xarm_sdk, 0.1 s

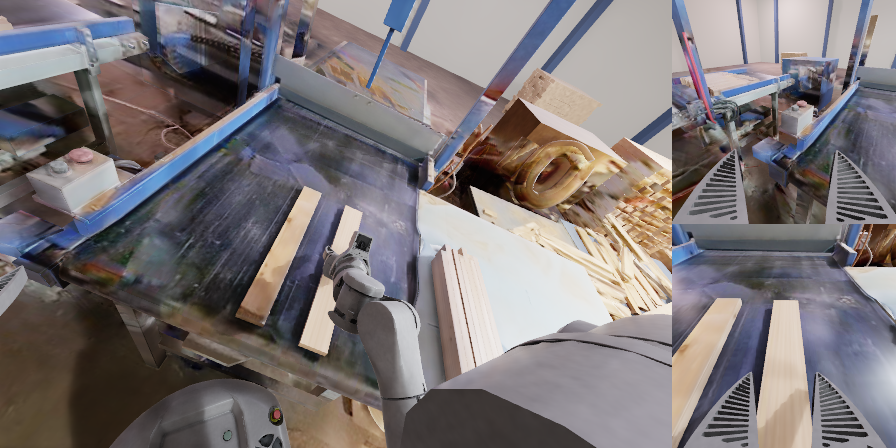R 411 -385 30, 63 -44 -64, -57 -82 1, 76. L 350 253 194, 93 -2 -38, -2 -100 0, 119. Base. Head -29 51. Camera 68 -4 613, 54 -48 -69, -35 -87 33
right.set_servo_cartesian([410.6, -384.7, 29.7, 179.5, -50.1, -34.3])
right.set_gripper_position(540)
left.set_servo_cartesian([349.8, 252.6, 194.4, 179.5, -67.8, -0.7])
left.set_gripper_position(842)
base.move(0.0, 0.0, 0.0)
head.move(-28.7, 50.6)

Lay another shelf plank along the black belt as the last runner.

right.set_servo_cartesian([403.4, -394.1, 60.7, 179.6, -50.0, -34.3])
right.set_gripper_position(545)
left.set_servo_cartesian([350.0, 252.6, 194.2, 179.5, -67.8, -0.7])
base.move(-0.1, 0.0, 0.0)
head.move(-28.7, 50.5)
